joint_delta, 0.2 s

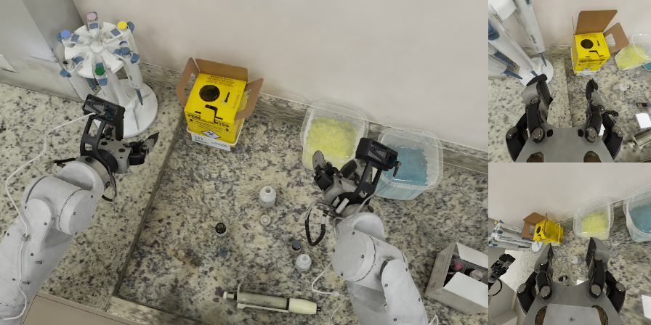R joints -37 -64 58 -106 -29 49 52, 585 -91 237, 82 37 -43, 9 -84 -54, 66. L joints 62 -52 -86 -115 46 16 -64, 550 296 209, 86 -15 -48, -12 -99 8, 66. Camera 173 -39 1146, 37 11 -92, 28 -96 0

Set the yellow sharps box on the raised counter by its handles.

R470426507522481513463489 L472483528520520516506490
